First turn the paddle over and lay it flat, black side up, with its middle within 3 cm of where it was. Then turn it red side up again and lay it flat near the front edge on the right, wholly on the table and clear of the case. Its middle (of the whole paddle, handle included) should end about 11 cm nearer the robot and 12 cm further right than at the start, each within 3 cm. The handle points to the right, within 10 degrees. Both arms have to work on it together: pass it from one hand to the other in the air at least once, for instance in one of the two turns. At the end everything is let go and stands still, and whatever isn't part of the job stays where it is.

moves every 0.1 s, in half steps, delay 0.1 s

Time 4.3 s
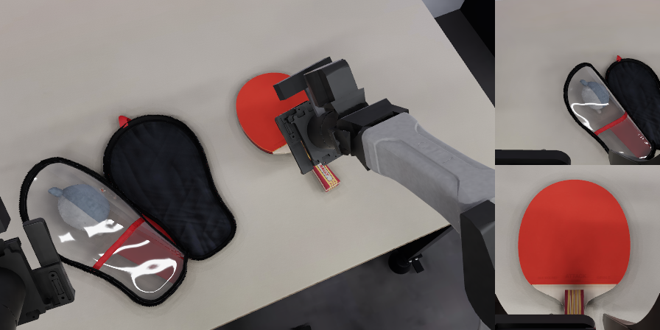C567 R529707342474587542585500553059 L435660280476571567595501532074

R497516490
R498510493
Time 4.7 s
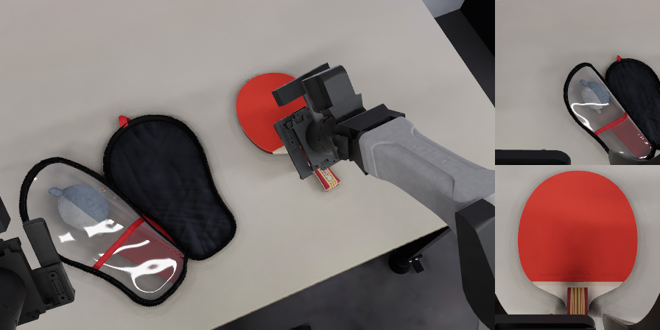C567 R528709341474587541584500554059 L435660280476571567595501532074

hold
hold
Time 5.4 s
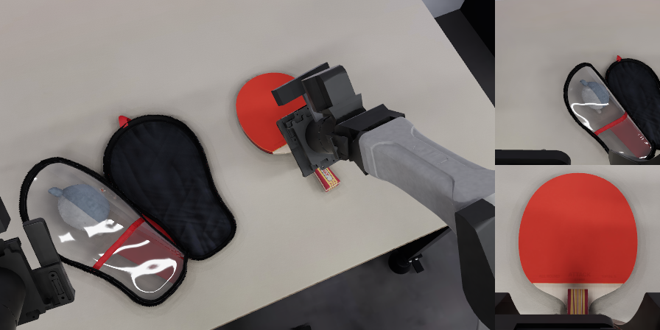C567 R528709341473587541584500554026 L435660280476571567595501532074

R502500501500500500474
R502500501501502498475
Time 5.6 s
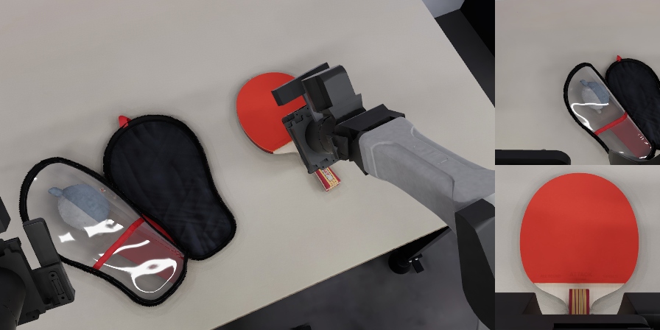C567 R528709341473587541584500554025 L435660280476571567595501532074

R502500501501502498475
R502500501501502498475
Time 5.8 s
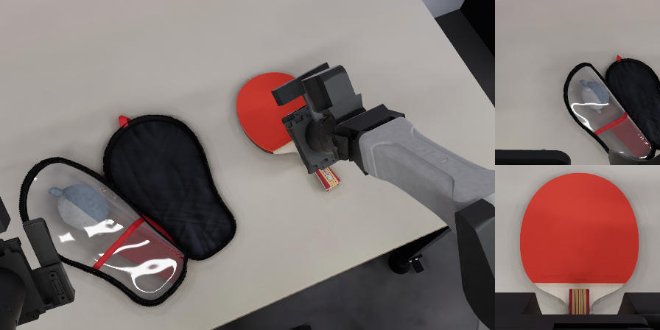C567 R528709341473587541584500554025 L435660280476571567595501532074

R500484500 L518500509508498488500
R500472500499502502490 L538498518514496477500
R496450499500508511490 L568498530525494460495
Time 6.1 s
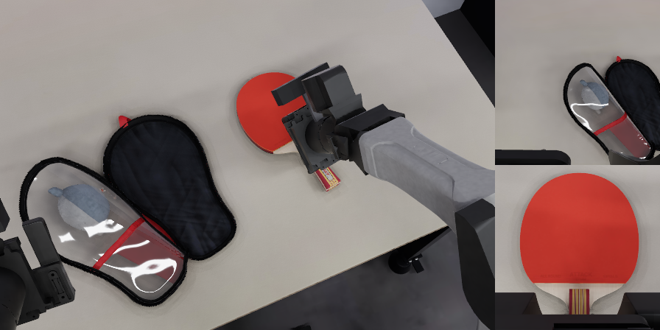C567 R528709341473587541584501554025 L437658282478569569594495534073

R492430497499512521490 L594502540532494446495
R487408495497524539490 L617508546535494425495
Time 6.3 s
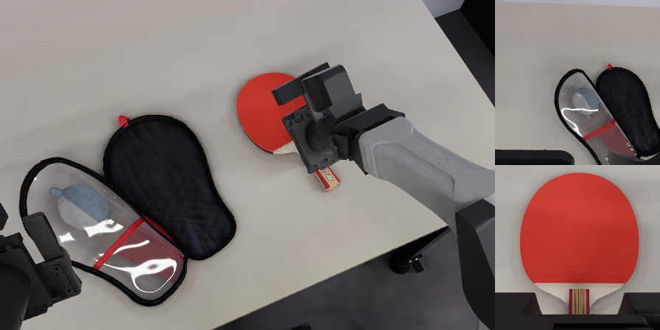C567 R528708340472588539586504551025 L444658284485565575592481534067

R477388494497530556490 L631508555538494411500
R470376500498540578490 L641502563537496403495
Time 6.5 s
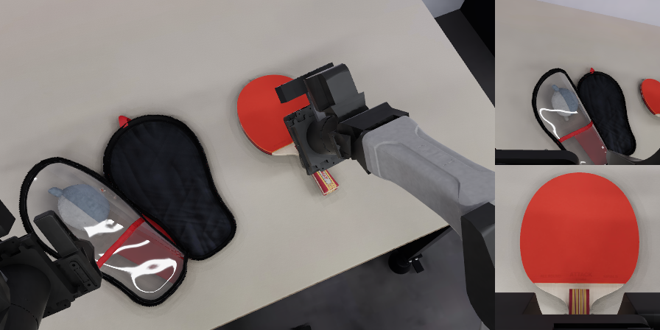C567 R527705338468586539588512546025 L451659287493561579588466534065

R463374502495544592490 L646494566534498397500
R451376502490544600490 L647484569527502393500
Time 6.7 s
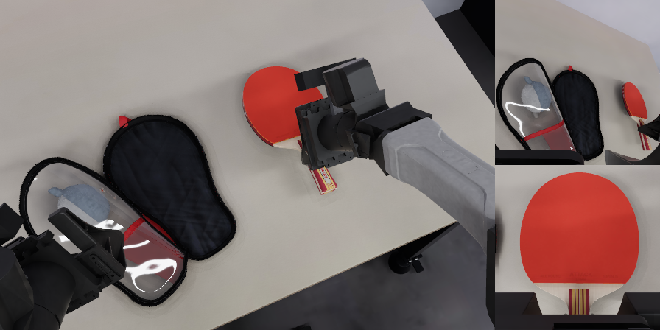C567 R527699337458581541589529534025 L462660291506555583577444531063

R443374505488540606490 L645480570523506392500
R437364505485532609490 L642482571513512390500
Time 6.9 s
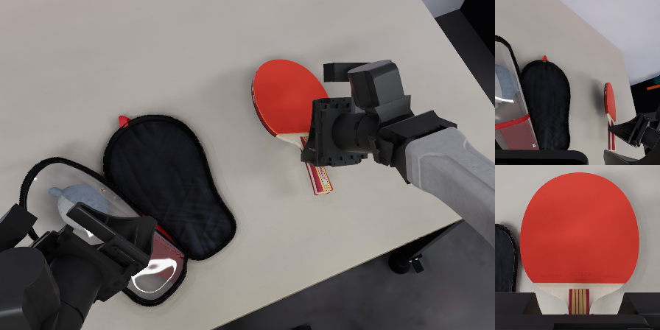C567 R525695335447574542585550520025 L473658296519546587561425526063

R435352505482526612490 L644490568504516391500
R435340505479516613490 L635490562499520400500
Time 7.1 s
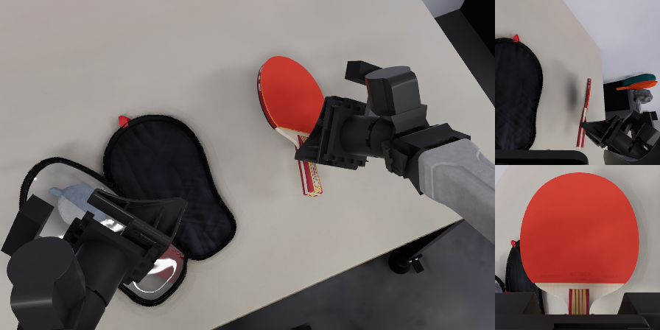C567 R521692334435564542572569506025 L484659302533538586541412523063

R438330501475508612490 L625484559498522408500
R444328497476500604490 L603484551499518425500
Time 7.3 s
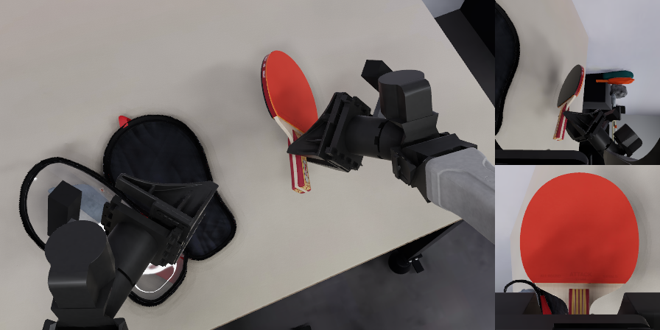C567 R516683334421547541547588491025 L496660308547529583517404523063

R451332493476492598490 L583484546498516440500
R461354490480488580490 L557482537499510460500
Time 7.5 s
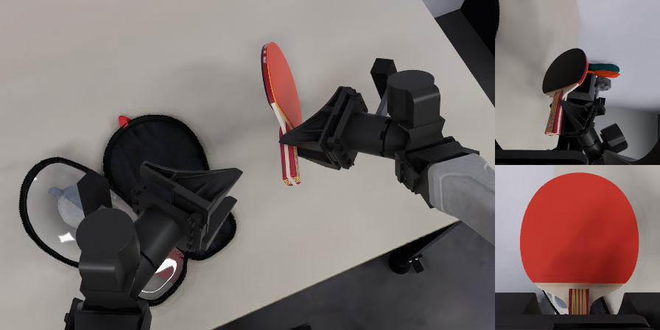C567 R512676334415535539532594485025 L501661311552525582507403525063

R472378490480484567490 L539476535503506473500
R484414490488488545490 L521476524505502485500
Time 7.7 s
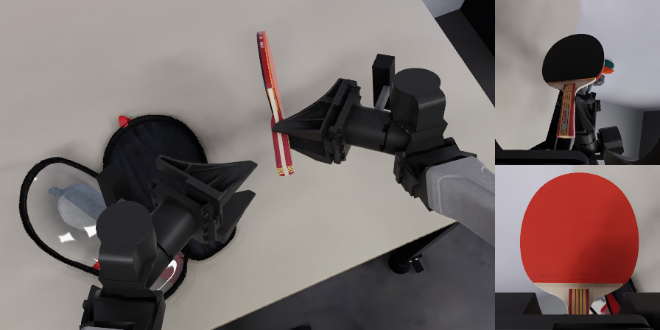C567 R510669334409522536515596479025 L505660313555521581500403525063

R493438491499490527490 L512486515503502491500
R497454490505492517490 L506502508
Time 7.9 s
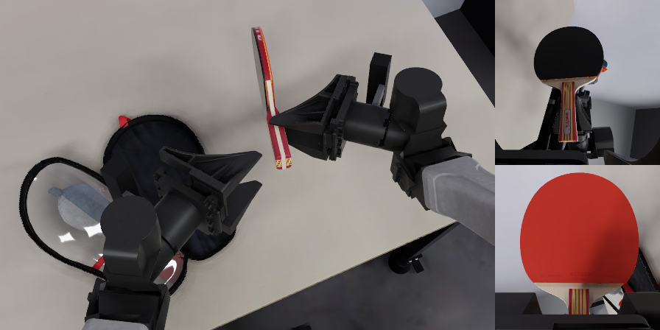C567 R509666333407517533508596474025 L506657314556517581497403522063

R500462494509494510490 L504512506
R501468496510496508490 L504514506
